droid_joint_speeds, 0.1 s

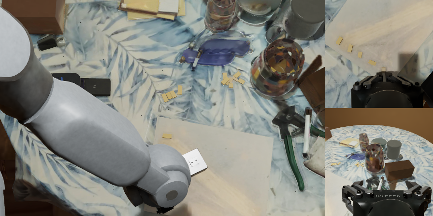R joints -121 72 70 136 20 -31 -37, 306 -330 186, 80 23 -56, 28 -96 1, 102. L joints 149 80 -69 -117 -133 27 -36, 239 42 23, -1 1 -100, -89 -46 0, 8. Camera 136 31 1041, 29 0 -96, 1 -100 0

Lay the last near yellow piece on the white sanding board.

[0.00, 0.00, 0.00, 0.00, 0.00, 0.00, 0.00, 0.00, 0.07, 0.00, 0.02, 0.05, 0.06, -0.01, 0.00, 1.00]
